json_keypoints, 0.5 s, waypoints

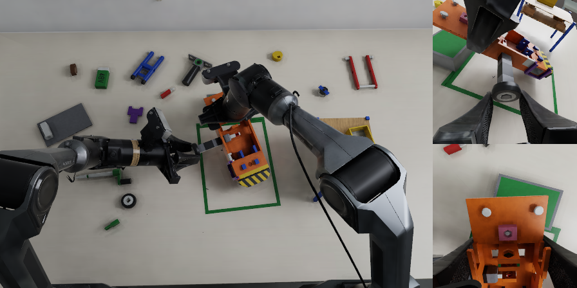R 413 -36 89, 24 14 -96, 38 -92 -4, 80. L 326 54 73, 18 -84 -52, -89 -37 28, 35. Camera 3 3 850, 41 -1 -91, -2 -100 0
{"right": {"points": [384.5, -52.2, 204.8, 393.9, 10.6, 91.4, 431.7, -81.9, 87.4]}, "left": {"points": [303.9, 154.0, 134.4, 301.7, 43.5, 80.3, 350.1, 63.6, 64.8]}}

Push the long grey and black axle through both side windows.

{"right": {"points": [384.5, -52.2, 204.9, 401.8, -8.5, 90.6, 423.9, -62.6, 88.3]}, "left": {"points": [309.1, 140.7, 133.7, 322.6, 36.5, 74.9, 340.2, 43.9, 69.1]}}
